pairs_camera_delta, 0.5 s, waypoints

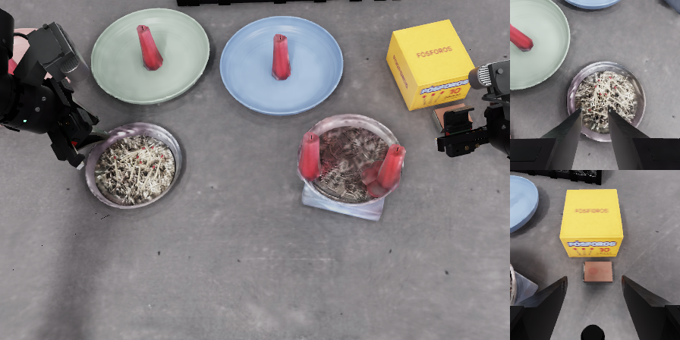R 299 -77 730, -13 -32 94, 97 -22 5, 62. L -214 -55 715, 47 16 87, 54 73 -43, 29. Camera 705, -6 -46 -88

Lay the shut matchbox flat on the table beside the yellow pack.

R: position x=+3 y=-5 z=-19 rotation rx=+1.8 ry=+0.2 rz=+0.2 grip=+1 | L: position x=+0 y=+0 z=+0 rotation rx=+0.1 ry=+0.0 rz=+0.0 grip=+1
